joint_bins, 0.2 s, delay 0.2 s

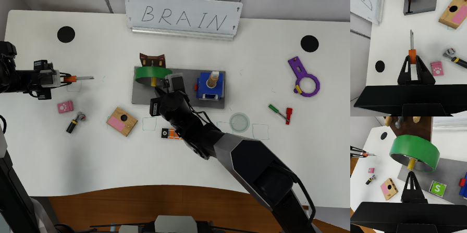R joints 47 137 -77 -30 -11 31, 418 72 84, 66 49 -57, 30 -87 -39, 0. L joints 17 135 -93 36 -46 104, 445 342 78, 27 -64 -72, -96 -10 -28, 18. Camera 195 14 951, 17 1 -99, 3 -100 0

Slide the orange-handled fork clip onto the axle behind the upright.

130 129 121 139 123 112 0 116 129 126 115 127 119 0
